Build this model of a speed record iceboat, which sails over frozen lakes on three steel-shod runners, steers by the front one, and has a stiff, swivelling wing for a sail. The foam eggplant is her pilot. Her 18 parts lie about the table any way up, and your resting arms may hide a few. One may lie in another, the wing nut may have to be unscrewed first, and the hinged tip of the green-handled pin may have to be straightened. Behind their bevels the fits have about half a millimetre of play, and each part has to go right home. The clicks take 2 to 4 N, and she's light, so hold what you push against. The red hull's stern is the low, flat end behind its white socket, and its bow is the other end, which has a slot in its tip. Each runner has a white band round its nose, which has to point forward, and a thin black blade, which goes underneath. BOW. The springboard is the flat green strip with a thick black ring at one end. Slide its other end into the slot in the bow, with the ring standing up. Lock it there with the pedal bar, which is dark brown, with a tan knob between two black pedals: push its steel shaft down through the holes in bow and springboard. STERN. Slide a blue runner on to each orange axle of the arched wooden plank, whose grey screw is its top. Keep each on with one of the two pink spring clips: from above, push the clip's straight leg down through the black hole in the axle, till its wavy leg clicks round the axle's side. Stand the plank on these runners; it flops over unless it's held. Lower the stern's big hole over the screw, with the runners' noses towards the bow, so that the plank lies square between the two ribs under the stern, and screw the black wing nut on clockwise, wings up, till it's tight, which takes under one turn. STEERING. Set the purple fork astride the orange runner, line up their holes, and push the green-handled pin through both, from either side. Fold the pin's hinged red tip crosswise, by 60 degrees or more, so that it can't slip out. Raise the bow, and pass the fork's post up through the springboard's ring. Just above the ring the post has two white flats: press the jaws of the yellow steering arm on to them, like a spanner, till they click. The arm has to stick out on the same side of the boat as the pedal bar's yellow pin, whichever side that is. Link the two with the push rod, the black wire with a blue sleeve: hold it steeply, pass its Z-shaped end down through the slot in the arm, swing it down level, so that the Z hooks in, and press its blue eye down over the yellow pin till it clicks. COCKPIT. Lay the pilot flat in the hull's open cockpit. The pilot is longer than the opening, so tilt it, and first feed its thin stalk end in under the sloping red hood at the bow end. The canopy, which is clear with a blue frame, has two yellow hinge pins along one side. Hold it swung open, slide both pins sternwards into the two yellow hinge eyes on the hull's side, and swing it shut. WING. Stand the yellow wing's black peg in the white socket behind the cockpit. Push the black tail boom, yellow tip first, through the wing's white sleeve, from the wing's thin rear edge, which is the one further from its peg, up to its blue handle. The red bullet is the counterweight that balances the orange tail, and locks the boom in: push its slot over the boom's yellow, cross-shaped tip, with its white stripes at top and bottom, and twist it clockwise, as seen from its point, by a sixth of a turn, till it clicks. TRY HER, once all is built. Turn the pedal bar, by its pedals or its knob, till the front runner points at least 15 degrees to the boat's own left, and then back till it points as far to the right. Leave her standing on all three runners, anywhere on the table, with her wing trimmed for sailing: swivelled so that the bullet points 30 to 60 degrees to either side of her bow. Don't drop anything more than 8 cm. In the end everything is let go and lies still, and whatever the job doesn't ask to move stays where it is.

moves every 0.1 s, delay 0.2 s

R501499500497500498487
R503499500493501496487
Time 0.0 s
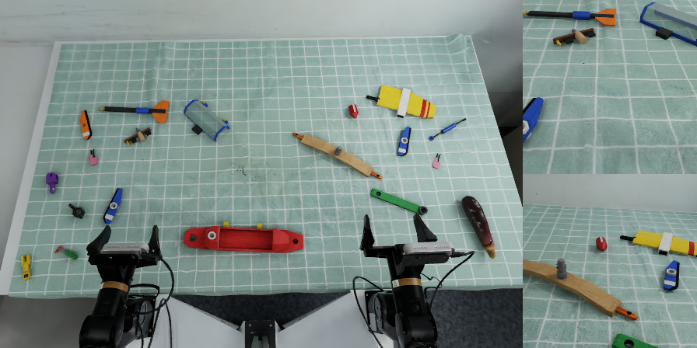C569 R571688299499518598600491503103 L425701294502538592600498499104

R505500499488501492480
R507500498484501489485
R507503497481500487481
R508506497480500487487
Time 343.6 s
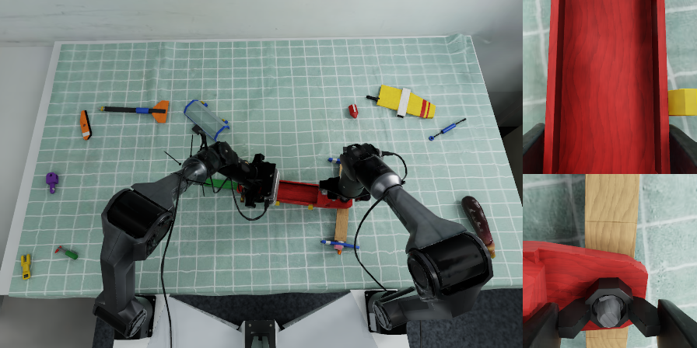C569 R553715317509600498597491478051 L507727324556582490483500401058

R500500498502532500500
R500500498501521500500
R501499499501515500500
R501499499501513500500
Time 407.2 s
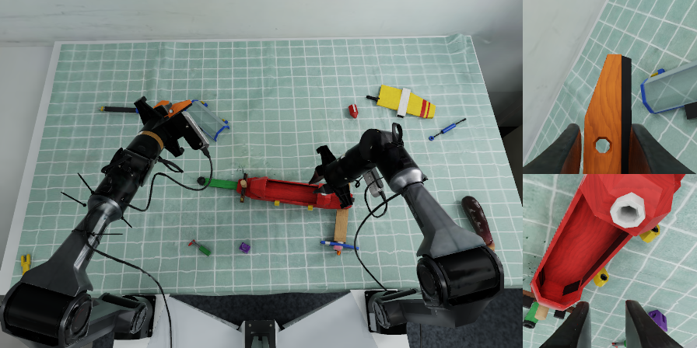C569 R530698317458591496534511407019 L449676356512555582546570446025

R481497491490513511500 L530505477506516507490
R485498493492511509500 L525505481505514506490
R484497493491512510500 L526507478506515506490
R482496493490514511500 L529509475507517507490
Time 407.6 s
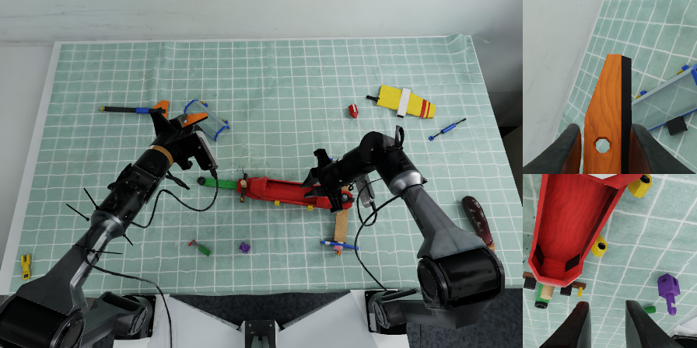C569 R525697314448585493521504402019 L457676349522552583533576444025

R485497495491512508500 L524508479505514505490
R484497495490512509500 L525510477505515506490
R482496494489513510500 L527512473506517506490
R485497494491511508500 L523511477505514505490
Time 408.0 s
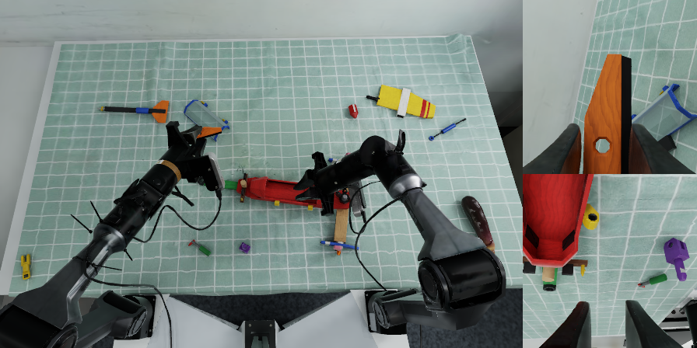C569 R520696313438578492507496400019 L466678342532548582518582445025

R484497494490512508500 L523514476506515505490
R482496495488513509500 L524516472506517505490
R484497495490511508500 L521515475505514504490
R484496496489511509500 L521517474505515504490
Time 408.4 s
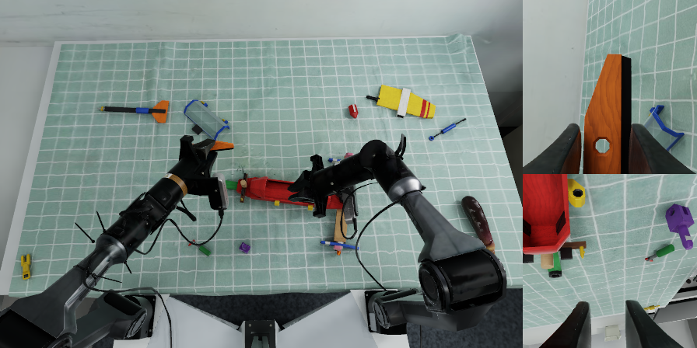C569 R516695311431572493496487401019 L472680335542546579505585448025

R483496497488512509500 L522519471505516504490
R484497497489510508500 L520518473504514503490
R484499498490510507500 L518519473504514503490
R485501499491509506500 L515519474504513503490
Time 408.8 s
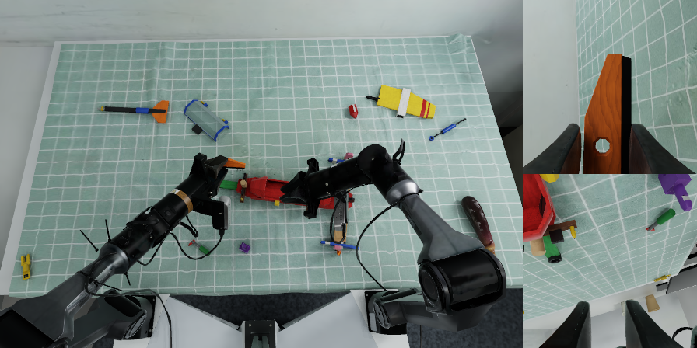C569 R510693310424564494485474405019 L480686326553544572491588454025

R486502499492508505500 L513520476503512502490
R488502500493507505500 L512519479503511502490
R491504500494505503500 L509515484502508502490
R492506499495504502500 L507515486501507502490
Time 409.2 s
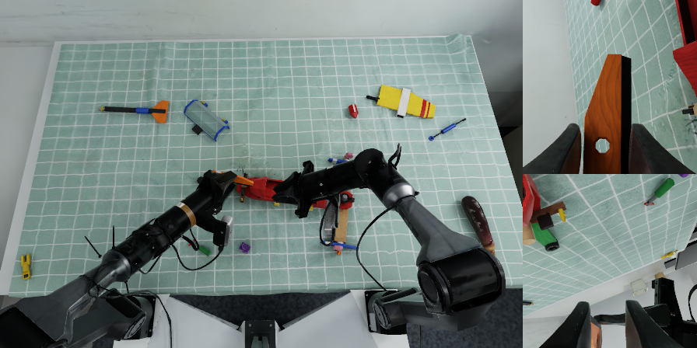C569 R506692310420560496480468407019 L483690320560542568484590459025

R493508499495503501500 L506516488500505502490
R494508498496502501500 L505516489499505501490
R494508498496502500500 L504516489499505501490
R494508498496501500500 L503515490499504501490
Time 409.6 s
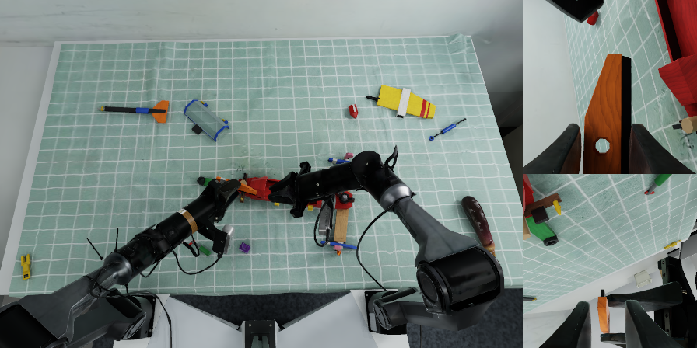C569 R504692311418558498478465409019 L486692316565541565480591463025

R494508499496501500500 L503515490499504501490
R495508499496502500500 L503515490499504502490
R496507499497502500500 L503513492499503502490
R497506499497502500500 L502511494
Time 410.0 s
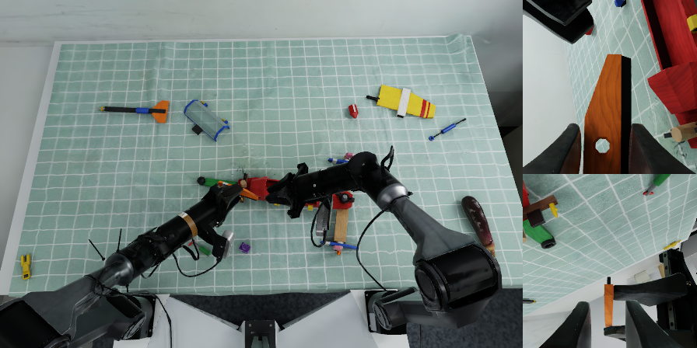C569 R503693310418558497478464409019 L486694314567540563479591465025

R498506499497501500500 L501510495
R498506499497501500500 L501510496
R498506498497501500500 L500510496
R498505498497501500500 L500509497
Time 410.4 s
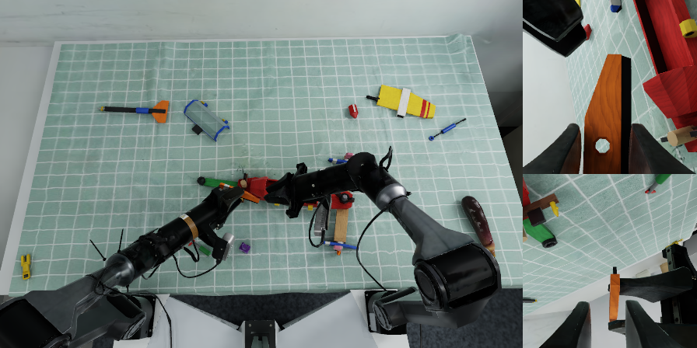C569 R502693311418558498477464409019 L487694313567540562477591466025

R499504499 L500507497
R500503499 L500504499
R500502500 L500502499
hold
